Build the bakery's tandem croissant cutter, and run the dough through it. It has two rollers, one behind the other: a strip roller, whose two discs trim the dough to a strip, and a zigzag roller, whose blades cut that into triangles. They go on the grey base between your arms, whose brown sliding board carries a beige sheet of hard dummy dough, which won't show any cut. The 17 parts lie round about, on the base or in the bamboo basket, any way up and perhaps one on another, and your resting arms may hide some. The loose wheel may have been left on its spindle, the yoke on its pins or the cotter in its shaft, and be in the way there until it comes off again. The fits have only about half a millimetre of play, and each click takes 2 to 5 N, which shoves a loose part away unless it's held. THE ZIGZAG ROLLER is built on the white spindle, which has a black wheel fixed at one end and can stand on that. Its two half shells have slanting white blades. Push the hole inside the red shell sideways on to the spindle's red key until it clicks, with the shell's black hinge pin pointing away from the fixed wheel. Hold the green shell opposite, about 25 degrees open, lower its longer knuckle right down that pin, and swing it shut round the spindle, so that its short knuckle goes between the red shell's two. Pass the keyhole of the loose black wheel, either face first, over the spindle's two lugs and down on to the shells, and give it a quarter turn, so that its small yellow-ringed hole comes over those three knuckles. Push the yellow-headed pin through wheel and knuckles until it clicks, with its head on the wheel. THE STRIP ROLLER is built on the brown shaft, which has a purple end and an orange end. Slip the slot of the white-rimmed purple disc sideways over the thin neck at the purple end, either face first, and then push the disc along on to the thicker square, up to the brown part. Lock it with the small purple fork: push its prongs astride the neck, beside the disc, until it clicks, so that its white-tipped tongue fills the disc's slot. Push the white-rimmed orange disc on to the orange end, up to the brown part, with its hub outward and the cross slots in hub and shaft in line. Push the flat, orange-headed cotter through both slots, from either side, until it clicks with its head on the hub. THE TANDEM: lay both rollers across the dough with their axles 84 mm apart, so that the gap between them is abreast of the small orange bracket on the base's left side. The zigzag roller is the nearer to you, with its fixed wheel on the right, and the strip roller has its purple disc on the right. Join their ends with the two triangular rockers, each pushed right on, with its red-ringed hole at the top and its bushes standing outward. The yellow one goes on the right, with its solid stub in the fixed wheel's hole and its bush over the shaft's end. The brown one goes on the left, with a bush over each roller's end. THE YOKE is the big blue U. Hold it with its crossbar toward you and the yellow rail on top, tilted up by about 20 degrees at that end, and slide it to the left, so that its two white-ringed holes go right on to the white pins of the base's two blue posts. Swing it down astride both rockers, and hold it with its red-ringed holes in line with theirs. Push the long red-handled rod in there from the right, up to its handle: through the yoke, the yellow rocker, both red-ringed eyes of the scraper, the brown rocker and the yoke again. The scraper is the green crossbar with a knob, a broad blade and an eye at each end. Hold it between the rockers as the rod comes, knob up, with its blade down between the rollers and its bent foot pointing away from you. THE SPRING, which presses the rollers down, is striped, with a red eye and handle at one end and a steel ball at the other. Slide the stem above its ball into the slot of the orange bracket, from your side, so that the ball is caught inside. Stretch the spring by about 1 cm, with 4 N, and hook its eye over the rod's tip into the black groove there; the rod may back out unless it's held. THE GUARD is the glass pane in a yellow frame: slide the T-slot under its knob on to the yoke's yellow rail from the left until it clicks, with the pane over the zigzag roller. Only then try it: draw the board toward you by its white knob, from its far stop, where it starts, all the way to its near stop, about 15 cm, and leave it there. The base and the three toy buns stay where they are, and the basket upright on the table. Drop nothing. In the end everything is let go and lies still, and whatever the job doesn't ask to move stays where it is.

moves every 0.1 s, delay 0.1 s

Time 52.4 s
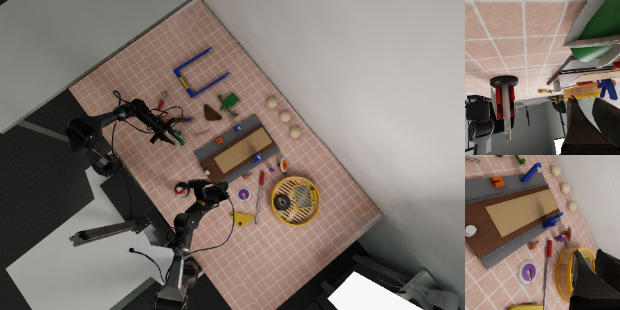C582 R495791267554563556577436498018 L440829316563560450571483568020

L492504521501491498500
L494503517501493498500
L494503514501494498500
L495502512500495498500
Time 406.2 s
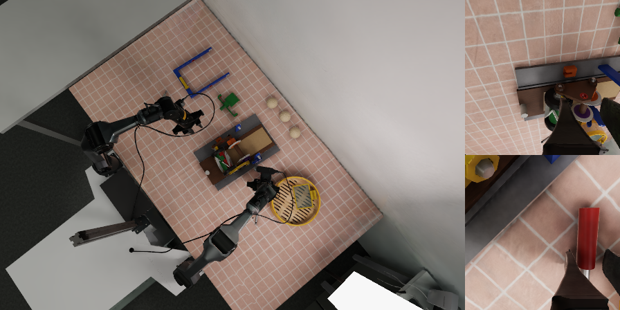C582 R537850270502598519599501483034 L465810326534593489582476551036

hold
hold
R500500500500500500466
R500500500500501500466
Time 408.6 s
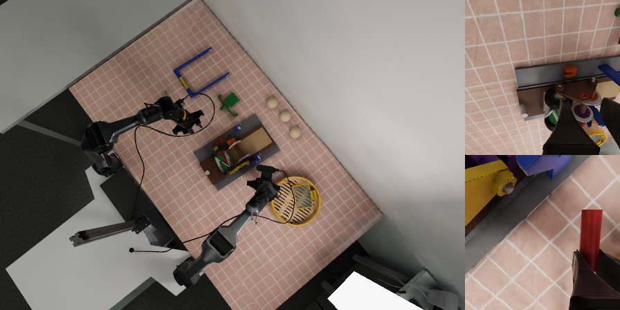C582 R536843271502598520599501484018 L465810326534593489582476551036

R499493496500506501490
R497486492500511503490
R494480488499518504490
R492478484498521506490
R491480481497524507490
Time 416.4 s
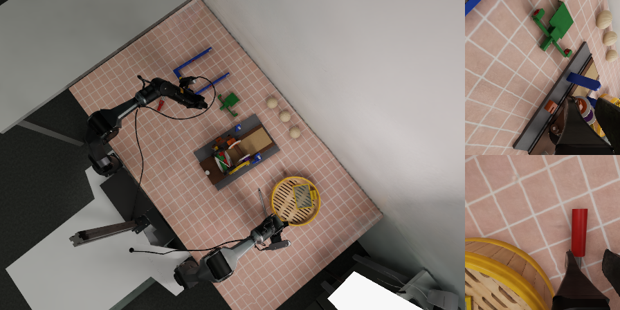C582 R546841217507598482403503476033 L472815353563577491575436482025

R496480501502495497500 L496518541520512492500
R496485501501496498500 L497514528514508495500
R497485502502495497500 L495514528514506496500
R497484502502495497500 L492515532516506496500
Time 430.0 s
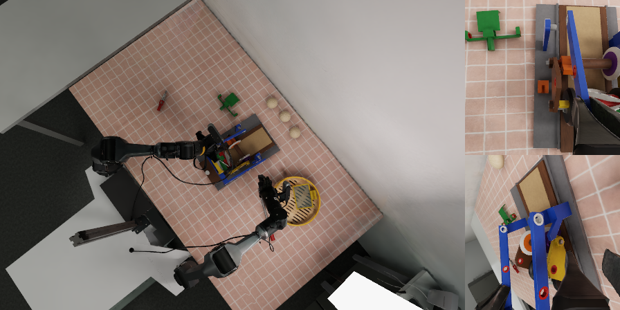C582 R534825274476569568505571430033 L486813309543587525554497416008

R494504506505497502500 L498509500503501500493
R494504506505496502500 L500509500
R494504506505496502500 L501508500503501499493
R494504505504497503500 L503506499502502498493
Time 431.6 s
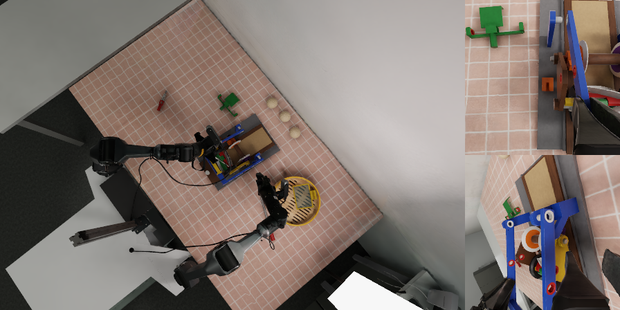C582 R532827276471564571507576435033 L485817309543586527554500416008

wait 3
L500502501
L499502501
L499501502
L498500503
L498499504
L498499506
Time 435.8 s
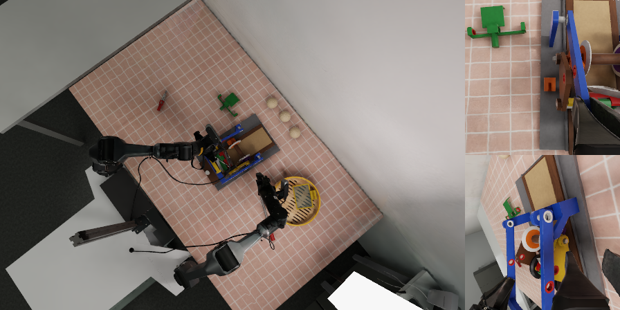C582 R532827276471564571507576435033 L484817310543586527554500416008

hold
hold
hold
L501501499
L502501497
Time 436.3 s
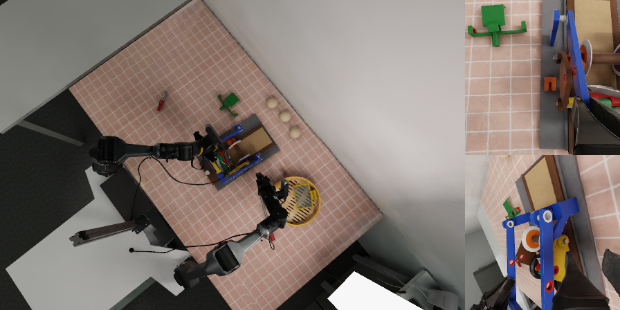C582 R532827276471564571507576435033 L484817310543586527554500416008

L502501498
L503501500
L504502500
L504502501
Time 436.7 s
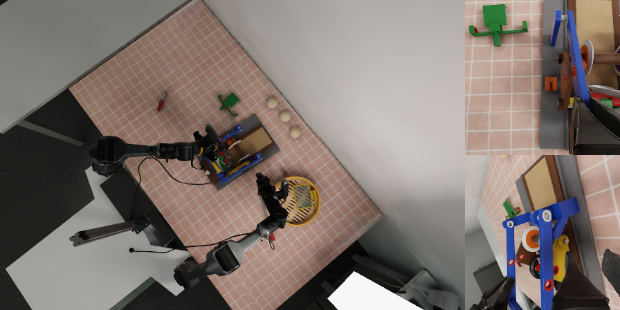C582 R532827276471564571507576435033 L484817311542586528555500416008

L503502501
L502502501
L502501500
L501501499
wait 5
L501500499
L501500500
L501501501
L501501502
L501500502500502499493
L501500503
L501501503
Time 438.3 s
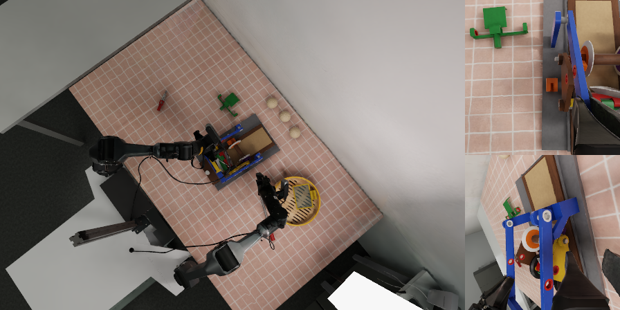C582 R532827276471564571507576435033 L484817311543586528553501415008

hold
L500500502
L499500501
L498500500499499500493
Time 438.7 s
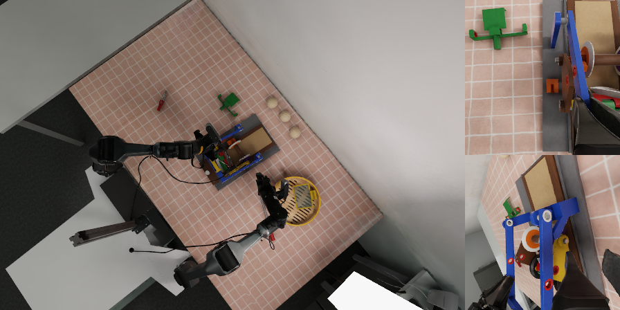C582 R532827276471564571507576435033 L484817312543586527553501415008

L498500500
L498500500
L498500500
L498500500
L498500500
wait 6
L500500499501499500493
L499500497501497500493
L499500498501497500493
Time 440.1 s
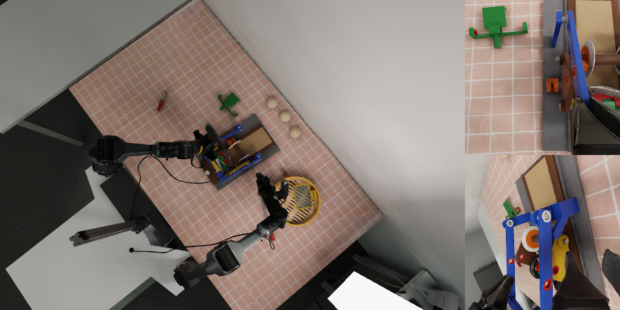C582 R532827276471564571507576435033 L484817312543586527554500416008

L498500500500496500493
L498500501500497500493
L498500501500497500493
L498500501500497500493
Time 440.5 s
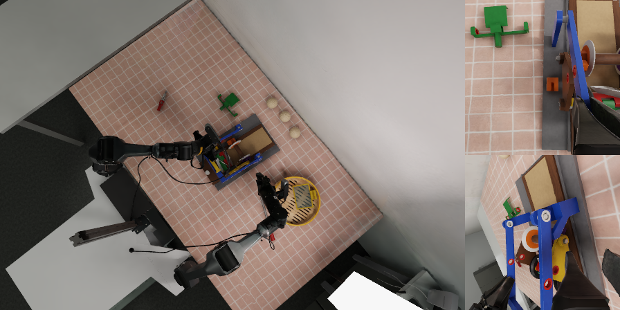C582 R532827276471564571507576435033 L483817311543586528554500416008

L498500501500497500493
L499500501500497500493
L499500501
hold
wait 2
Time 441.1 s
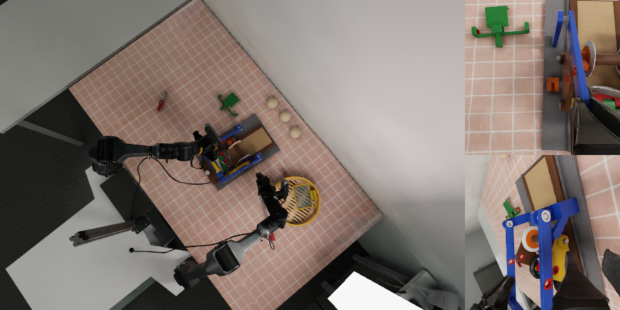C582 R532827276471564571507576435033 L483817311543586529555501416008

hold
L499499500499497500493
L498499499499496500493
L497500501499496500493
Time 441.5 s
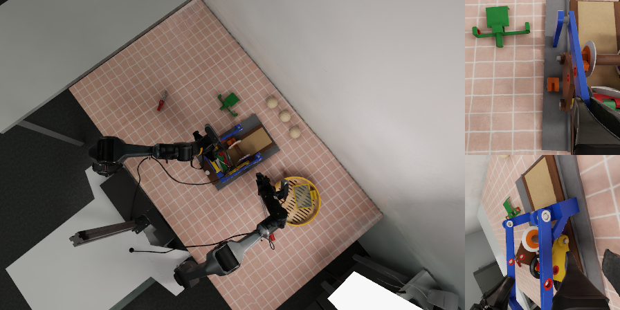C582 R532827276471564571507576435033 L483817311543586529555501417008

L496500503499497500493
L495500504499497500493
L494500505
L494500504
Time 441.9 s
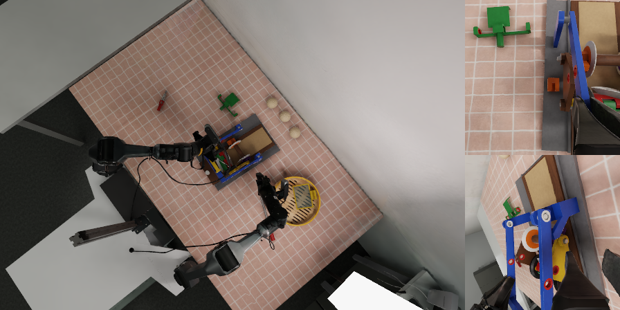C582 R532827276471564571507576435033 L483818311543585530556501417008

L494500504
L494500504
L494500504
L494499504
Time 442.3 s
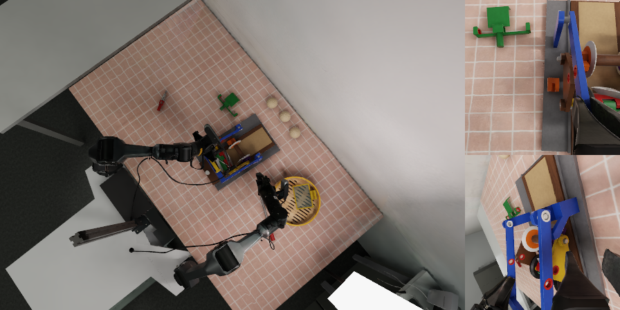C582 R532827276471564571507576435033 L483818311543585530556501417008

L495499504
L495499503
L495499503
L495499504
L495500503
L495500503
L495499503
L496499503
L496500503
L496499503
L497499500499497501493
L499499497499496501493
L500499495499496501493
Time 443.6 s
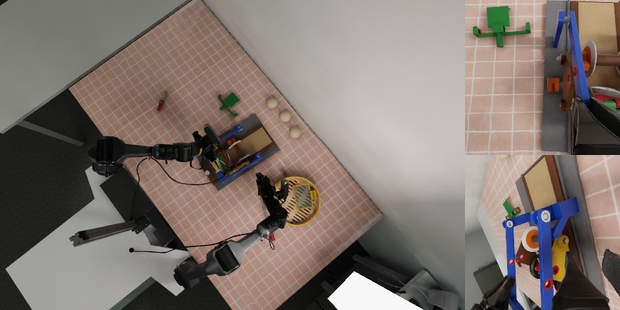C582 R532827276471564571507576435033 L483818311543585530556501417008

L499499497499496501493
L498499499499496500493
L498500500500497500493
L497500502
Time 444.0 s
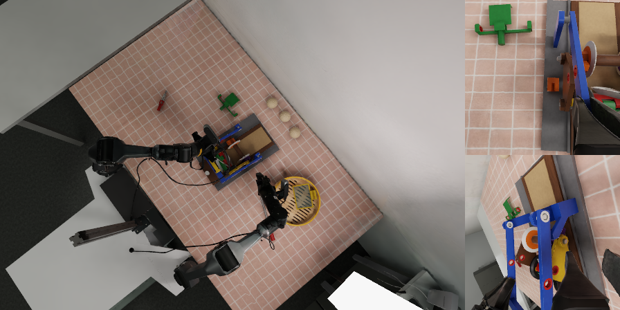C582 R532827276471564571507576435033 L483818311542585531558501418008

L496500503
L496500504
L496500504
L496500504
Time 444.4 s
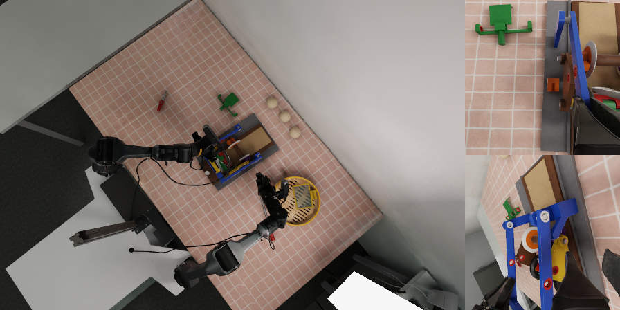C582 R532827276471564571507576435033 L483818311542585531558501418008

L496500504
L496500504
L496499504
L496499504
L496499504
L496500504
L496500504
L496500504
L496499504
L496499504
L496499504
L498499501
L499499499
L500499498
L499499499
L498499501
L497499503
L496500504
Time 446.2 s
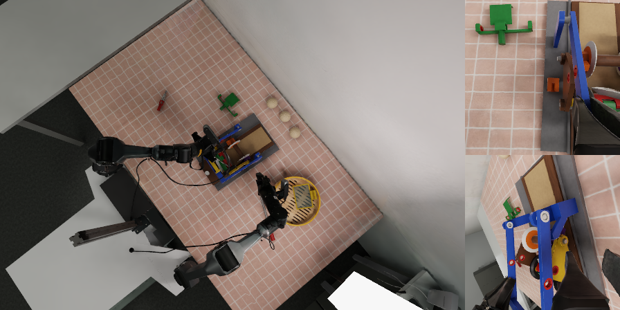C582 R532827276471564571507576435033 L483818311542585531558501419008

L496499504
L496499504
L496499504
L496500504
L496500504
L496499504
L496499504
L496499504
L496500504
L496500504
L496499504
L496499504
L496500504
L498499500
L499499497499496501493
L499499495499495501493
L498499496499494501493
L498499498499495500493
L497500501499496500493
L497500502499497500493
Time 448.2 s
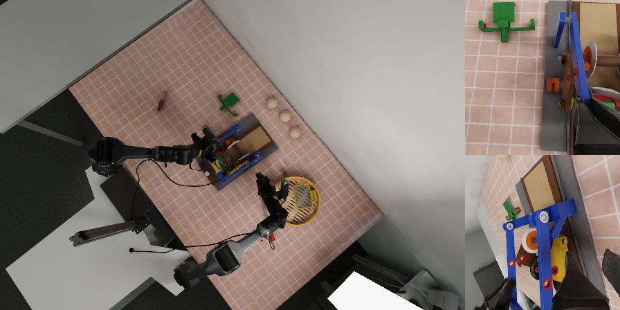C582 R532827276471564571507576435033 L482817310541585533560501420008

L496500504499497500493
L495500505499497500493
L495500505499497500493
L496500505499497500493
L496500505499497501493
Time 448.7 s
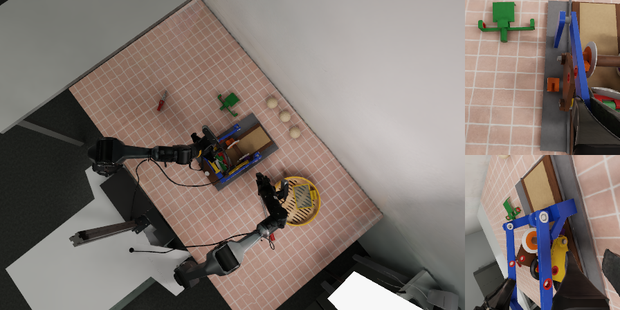C582 R532827276471564571507576435033 L482818310542585532560501420008

L496500505499497501493
L496500505499497501493
L496500505499497501493
L496500505500497501493
L496500505499497501493
L496500504499497501493
L496500505500497501493
L496500504499497501493
L496500504499497501493
L496500505500497501493
L498500501500497501493
L499500499
L500500497
L498499499
L497500501
L496500503
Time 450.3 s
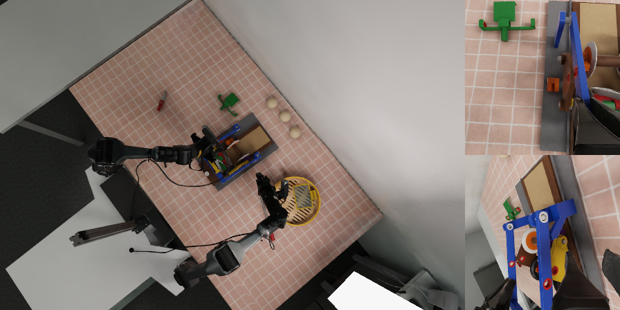C582 R532827276471564571507576435033 L482818310541585533561501421008

L495500504
L496500504
L496500504
L496500504
L496500504
L496500504
L496500504
L496500504
L496500504
L496500504
L496500504
L496500504
L496500504
L496500504
R500500506502499498467 L499500500500500500493
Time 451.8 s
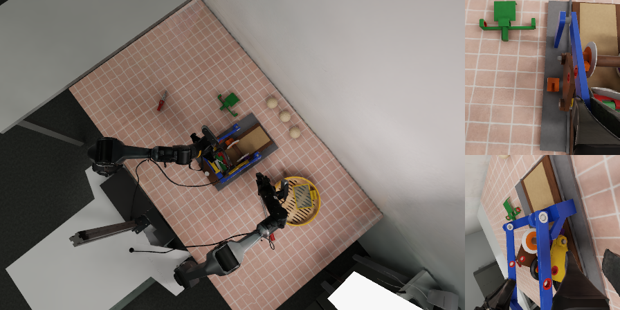C582 R532827276471564571507576435033 L481818310541585533561501421008

R500500513505498495467 L502501496500502500493
R501501518507497492482 L502500496
R503503521508498490500 L501500497
R505505521508498490500 L501500497
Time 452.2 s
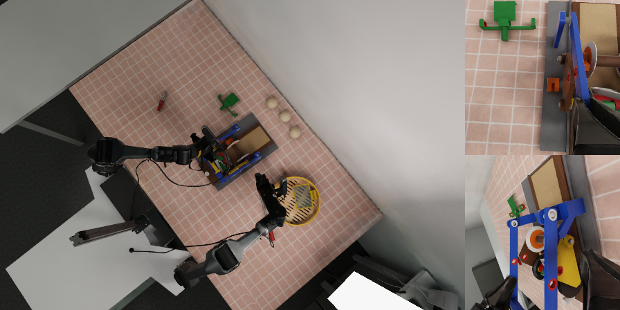C582 R530826280471561573513579439000 L481818310541585533561501421008

R505506521508498490500 L501500497
R504506514505499493500 L501500497
R504505512504500494500 L501500497
R504505512504500494500 L501500497
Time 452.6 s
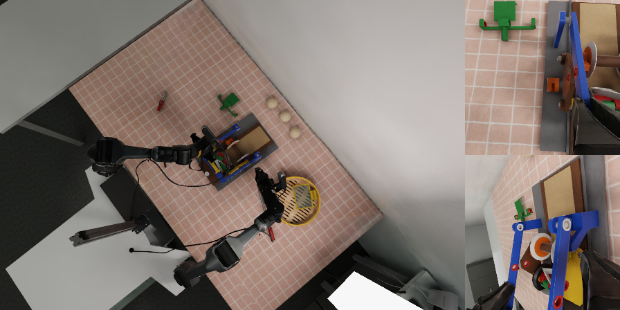C582 R531827286475558577522581446000 L481818310541585533561501421008

R504505509503500495500 L501500497
R505506509503500496500 L501500498
R504505509503500496500 L501500498
R504505509503500496500 L501500498
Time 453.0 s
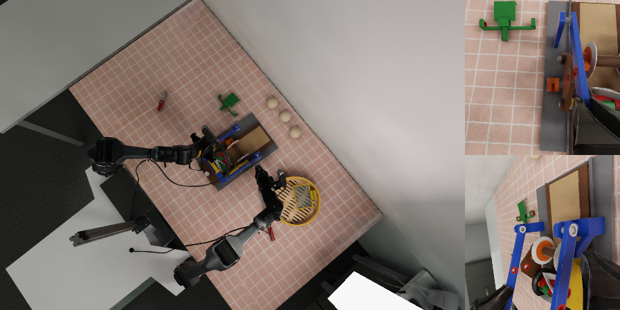C582 R531827288476556579527582449000 L481818310541585533561501421008

R504504510503500495500
R504505510503500495500
R504505510503500495500
R504504507502500496500
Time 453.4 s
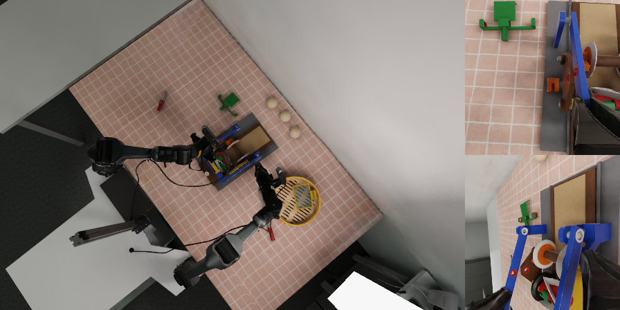C582 R531827291478555581531582453000 L481818310541585533561501421008

R504504504
R505504502
R505504501
R504504501
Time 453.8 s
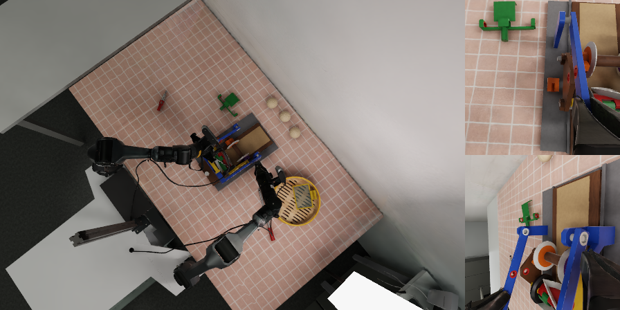C582 R531827292478554581533582454000 L481818310541585533561501421008

R504504501
R503504501
R502503501
hold
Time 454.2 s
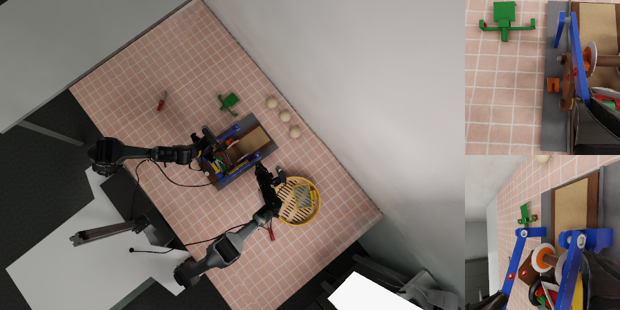C582 R532828292479554581533582454000 L481818310541585533561501420008

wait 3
R499500501
R498500503
R497500504
R496500504
R496500504 L500500501
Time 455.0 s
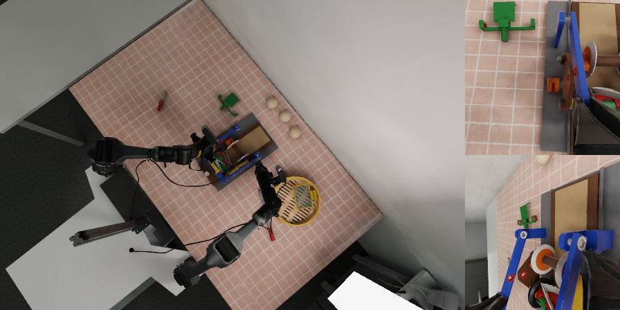C582 R531828293479554581533582454000 L481818310541585533560501420008

R497500504 L500500502
R497500504 L499500502
R497500504 L498500503
R497500504 L497500504
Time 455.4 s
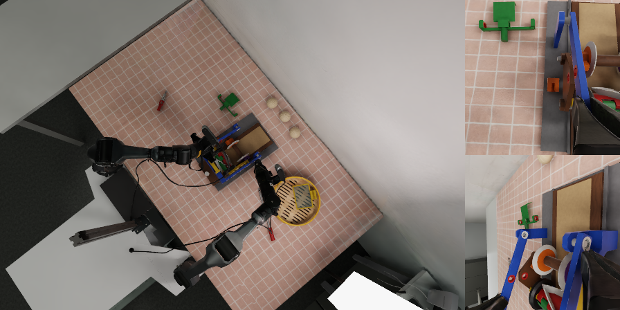C582 R531828294480554581534582454000 L482817310541585533560501420008

R495500505 L497500505
R494500505 L496500505
R493500506 L496501505
R494500505 L496501504
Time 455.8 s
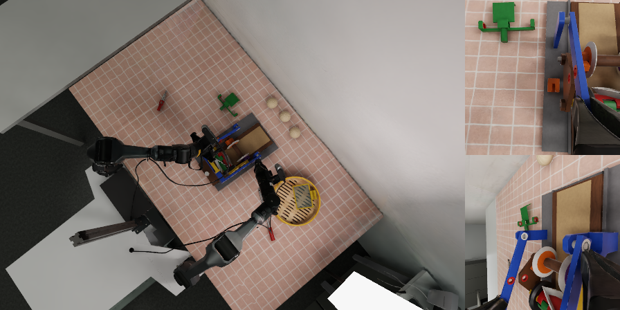C582 R531828295481555582534582453000 L481817311542585532559501420008

R495500504 L497500502
R496500502 L498500501
R496500502 L498501501
R496500502 L498501501
R496500502
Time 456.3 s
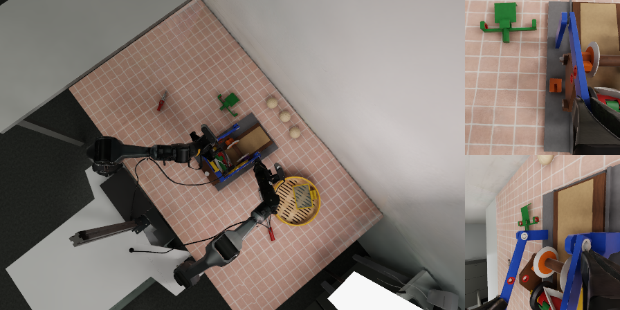C582 R530828296480555581534582453000 L481817312542585532559501420008

R496500501
R497500501
R497500501
R497500501
R497500501
R498500500
R498500500
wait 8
R498500501
R497500502 L499500501
R497500503 L499500502
R496500504 L499500502
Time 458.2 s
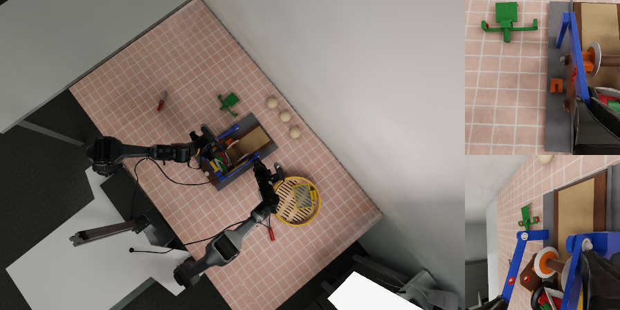C582 R530828296480555581533582453000 L480818312542585532560501420008

R497500503
R497500503
R499500501
R500500499
R504500494
R507500490
R507500490
R510500488
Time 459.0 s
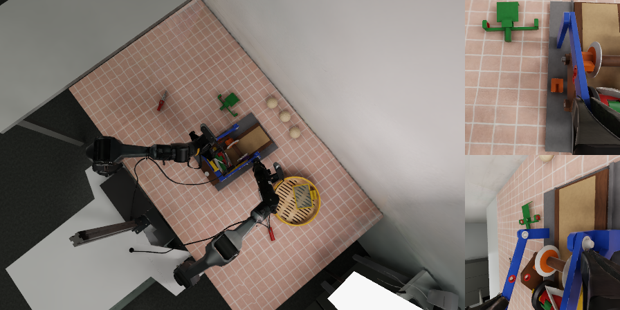C582 R529828296479554581533582454000 L480817312542585532560501420008

R513500487
R514500487
R517500485500503499500
R519500485500503498500
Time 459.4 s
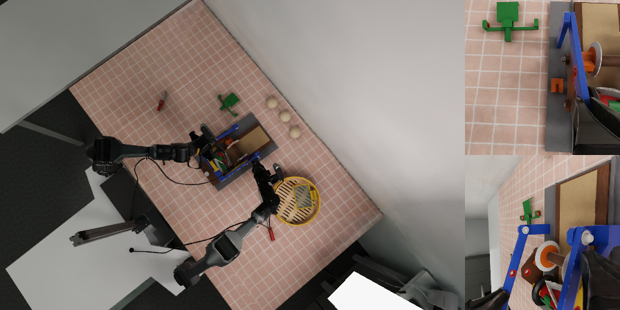C582 R528828294476554581533583455000 L480817312542585532560501420008

R519500485500503498500
R517500488500503498500
R514500490500503498500
R513500491500503498500
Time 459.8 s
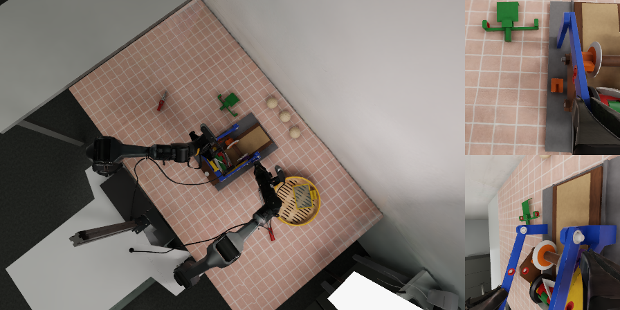C582 R530828293476553581533583455000 L480817312542585532560501420008

R513500492500503498500
R514499492500503498500
R514499492500503498500
R512498494500503498500
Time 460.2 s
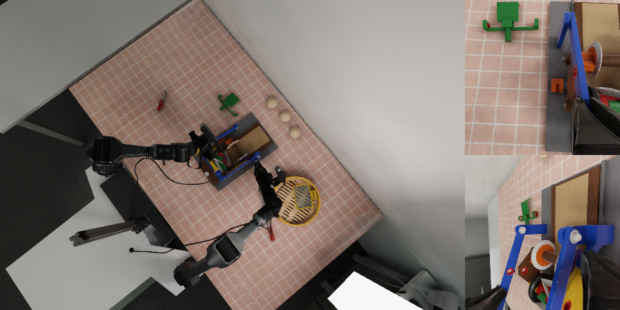C582 R531829292477554581533583455000 L480817312542585532560501420008

R508499496
R504499499
R502500500
hold
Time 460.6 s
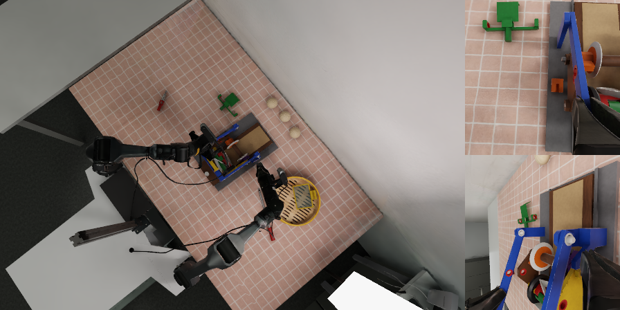C582 R533828290478553582533583454000 L480817312542585532560501420008

hold
hold
hold
hold
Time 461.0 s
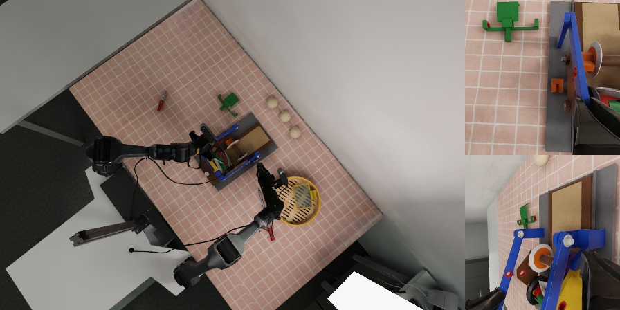C582 R533828290479554582533583454000 L480817312542585532560501420008

hold
L499504498502501497493
L499508496504502494493
L498512495505502492493
L498514494507501491493
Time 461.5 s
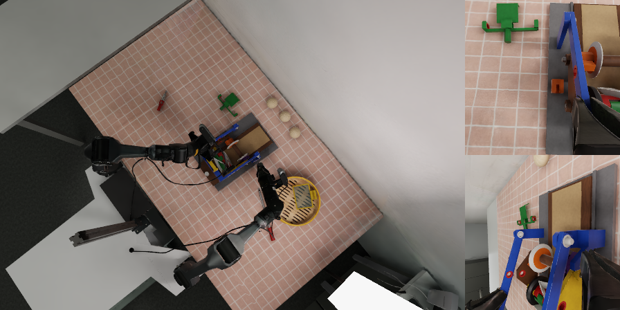C582 R533828290479554582533583454000 L479819312545583534560500420008

L499515494507501491493
L499515495507501491493
L499510496505501494493
L500509496504501495493
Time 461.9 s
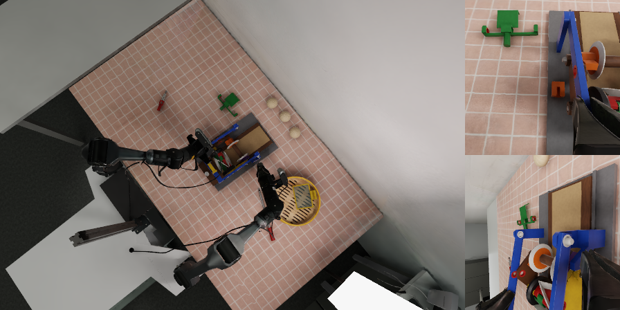C582 R533828290479554582533583454000 L479823311553575539560500420008

L500508496505502495493
L500510496504501494493
L500507496503501496493
L500507496503501496493
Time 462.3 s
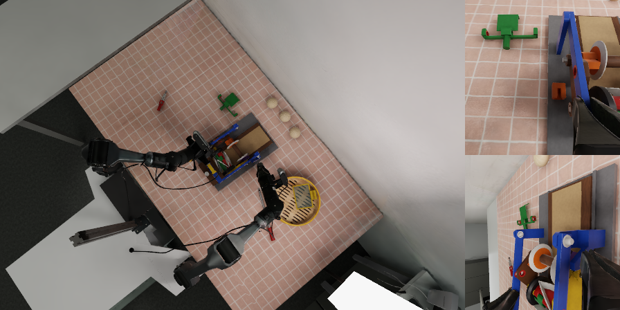C582 R533828290479554582533583454000 L478826311558570542559499419008

L500508496504501496493
L500509496504500495493
L500507496504500497493
L500505496
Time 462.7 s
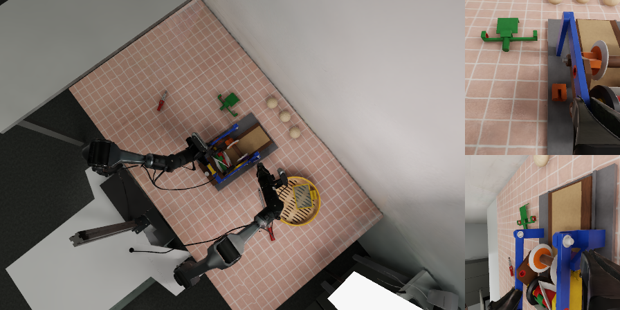C582 R533828290479554582533583454000 L478828311561565544559499419008

L500503497
L500502497
L500502498
L500502498
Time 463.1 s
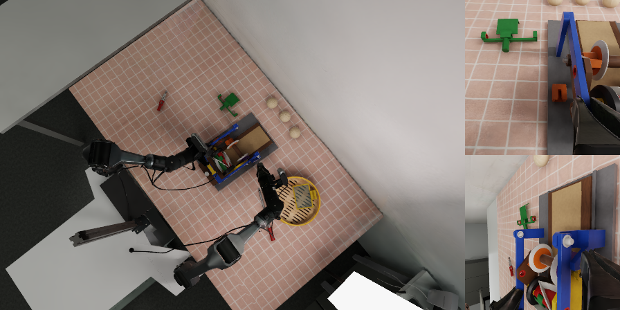C582 R533828290479554582533583454000 L478829311562564545559499419008

L500502498
L500502499
hold
hold
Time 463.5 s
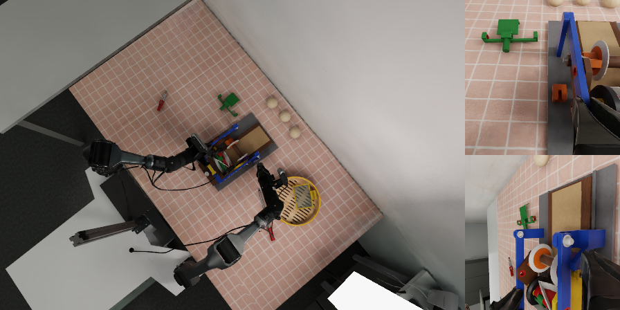C582 R533828290479554582533583454000 L478829311562564546559500420008

hold
hold
hold
hold
